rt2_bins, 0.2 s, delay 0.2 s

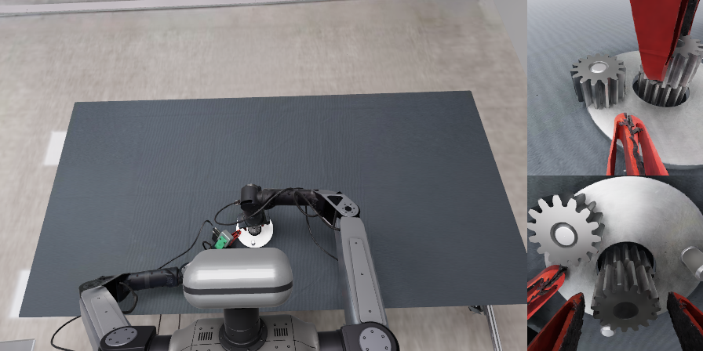R 370 -8 53, -11 -1 -99, 17 -99 -1, 53. L 359 53 15, 66 -68 -31, -72 -69 -2, 0. Camera 74 -44 1205, 40 0 -92, -3 -100 -1

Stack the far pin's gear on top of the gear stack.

0 129 128 128 128 128 128 112 128 128 128 128 128 128 255
